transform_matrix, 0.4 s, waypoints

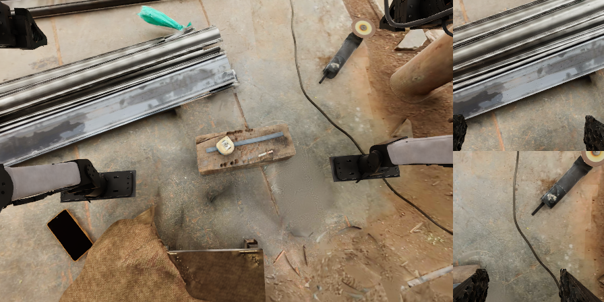R 277 -355 429, 44 -1 -90, 2 -100 3, 53. L 271 439 425, 43 -2 -90, -5 -100 0, 86. Camera -88 65 828, 24 -6 -97, -8 -100 4
right matrix: 0.897 0.023 0.442 0.277 0.033 -0.999 -0.015 -0.355 0.441 0.028 -0.897 0.429; gripper: 0.053
left matrix: 0.902 -0.054 0.428 0.271 -0.049 -0.999 -0.022 0.439 0.428 -0.001 -0.904 0.425; gripper: 0.086

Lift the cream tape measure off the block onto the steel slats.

right matrix: 0.840 0.436 0.323 0.247 0.440 -0.896 0.064 -0.318 0.317 0.088 -0.944 0.374; gripper: 0.050
left matrix: 0.897 -0.310 0.316 0.215 -0.311 -0.949 -0.050 0.305 0.315 -0.053 -0.948 0.355
